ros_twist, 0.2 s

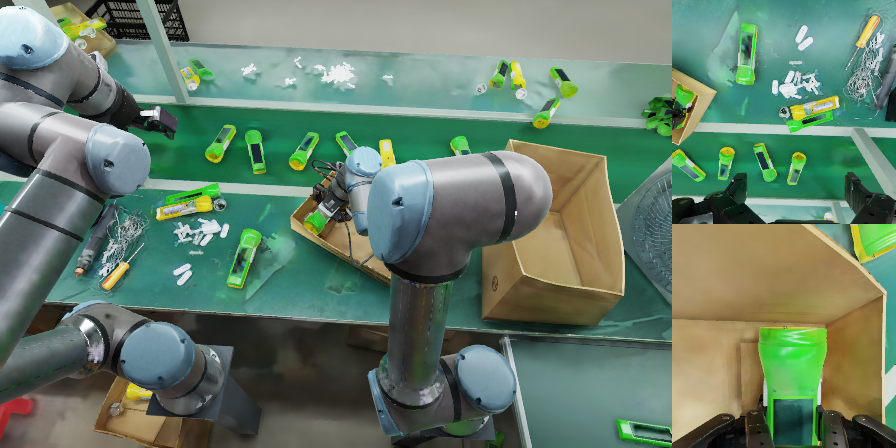R 482 31 39, 20 33 -93, 48 79 38, 40. L 372 370 420, 46 1 -89, -3 100 0, 88. Camera -176 -35 936, 57 3 -82, 7 -100 1

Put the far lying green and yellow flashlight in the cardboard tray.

right_twist: {linear: {x: 0.001, y: 0.005, z: -0.009}, angular: {x: 0.00, y: 0.00, z: 0.00}}
right_gripper: {position: 0.000}
left_twist: {linear: {x: 0.000, y: 0.000, z: 0.000}, angular: {x: 0.00, y: 0.00, z: 0.00}}
left_gripper: {position: 0.088}
